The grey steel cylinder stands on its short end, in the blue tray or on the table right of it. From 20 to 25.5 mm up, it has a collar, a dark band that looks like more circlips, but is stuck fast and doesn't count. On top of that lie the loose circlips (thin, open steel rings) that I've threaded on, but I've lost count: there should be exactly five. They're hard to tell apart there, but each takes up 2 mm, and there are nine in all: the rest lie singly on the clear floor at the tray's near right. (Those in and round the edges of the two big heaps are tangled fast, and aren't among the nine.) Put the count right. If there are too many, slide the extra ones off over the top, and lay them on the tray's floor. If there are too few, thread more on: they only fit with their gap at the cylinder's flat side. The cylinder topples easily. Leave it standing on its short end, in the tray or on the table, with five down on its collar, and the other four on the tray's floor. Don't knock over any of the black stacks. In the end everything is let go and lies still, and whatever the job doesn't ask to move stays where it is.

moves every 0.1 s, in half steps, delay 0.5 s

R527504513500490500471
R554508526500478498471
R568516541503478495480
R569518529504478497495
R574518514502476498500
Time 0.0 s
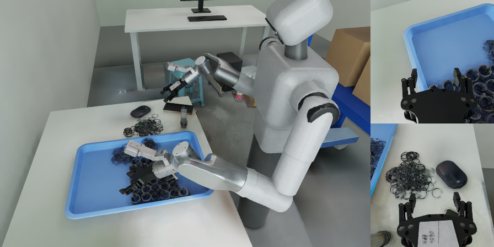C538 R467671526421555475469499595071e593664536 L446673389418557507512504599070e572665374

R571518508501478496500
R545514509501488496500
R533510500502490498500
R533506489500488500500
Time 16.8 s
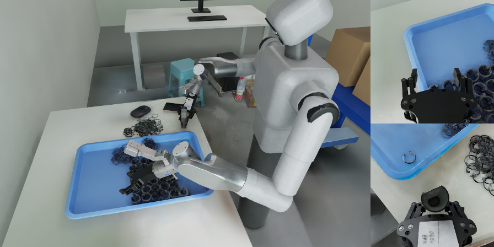C538 R494690500467571437412500547031e593643563 L446673389418557507512504599070e572665374

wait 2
R500496500500500500512
R500494500500500500512
R500498500500500500509
R498502500
R498502500500500500495
R498500500500500500495
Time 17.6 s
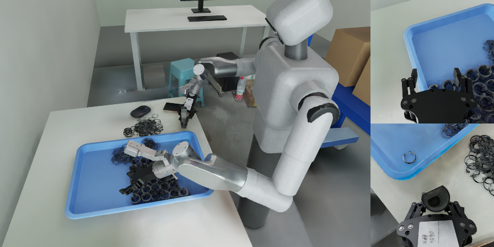C538 R494690500467571437412500547030e593643563 L446673389418557507512504599070e572665374

R498498500500500502495
R500500500500500502495
R500500500500500500495
R498498500500502500495
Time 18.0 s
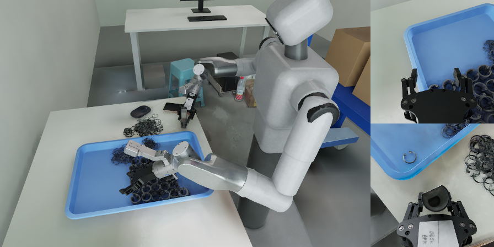C538 R494690500467571437412501547040e593642563 L446673389418557507512504599070e572665374

R498498500500500500495
R500500500500500500495
R500500500500500500508
hold
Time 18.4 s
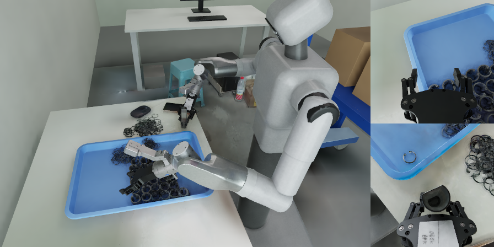C538 R494690500467571438412500547035e593642563 L446673389418557507512504599070e572665374

hold
hold
hold
R500498500500500500514
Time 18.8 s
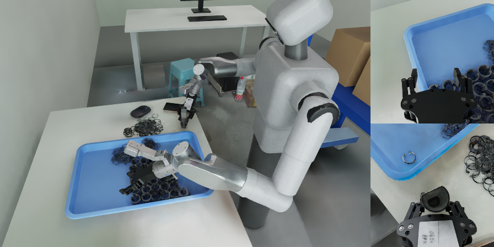C538 R494690500467571437412500547034e592643563 L446673389418557507512504599070e572665374

R502496500500500500508
R500500502
R500504502
R500504500500500500495
R500502500500500500495
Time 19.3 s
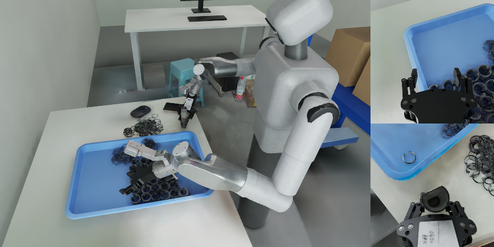C538 R494690500467571438412500547036e593643563 L446673389418557507512504599070e572665374

R500500500500500500495
R500500500500500500495
R500500500500500500495
R500500500500500500495
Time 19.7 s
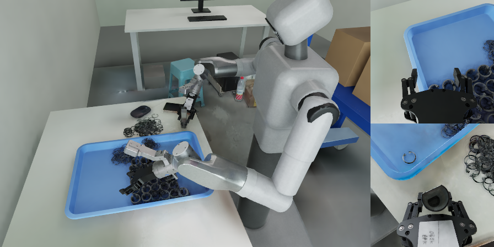C538 R494690500467571438412500547042e593642563 L446673389418557507512504599070e572665374

R500500500500500500495
R500500500500500500495
R500500500500500500495
R500500500500500500508
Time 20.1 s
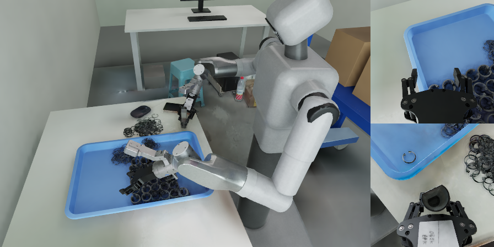C538 R494690500467571438412500547037e593642563 L446673389418557507512504599070e572665374

hold
hold
hold
R500492500
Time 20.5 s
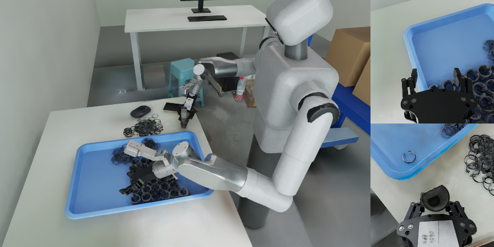C538 R494690500467571438412500547034e593642563 L446673389418557507512504599070e572665374

R500484500
R500456500
R500432500
R498420500
R498418500
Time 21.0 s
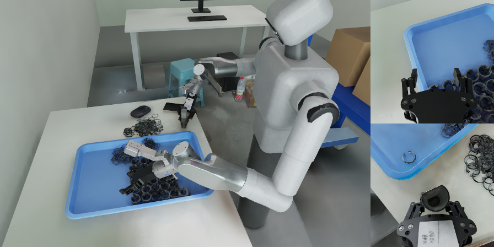C538 R494690500467571438412500547034e593642563 L446673389418557507512504599070e572665374

R498426500
R496432501
R498446500
R498456500
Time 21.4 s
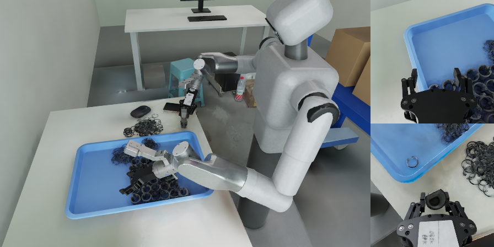C538 R495681500467571438412501547034e592640564 L446673389418557507512504599070e572665374

R496486470
R492506442e470510494
R495516425e467518486
R498522427
